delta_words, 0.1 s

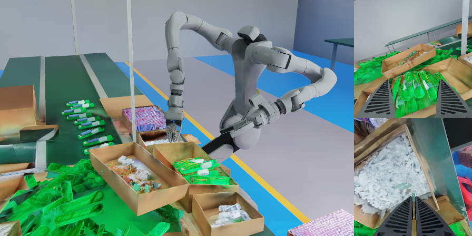R -22 759 1716, -7 90 -42, 98 0 -18, 6. L 212 592 1435, -89 35 -30, -21 28 94, 119. Camera 818, 0 34 94, 100 0 0

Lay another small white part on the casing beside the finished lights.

R left 14 up 44 away 2 tipnear 1 close 4 L right 0 tipaway 0
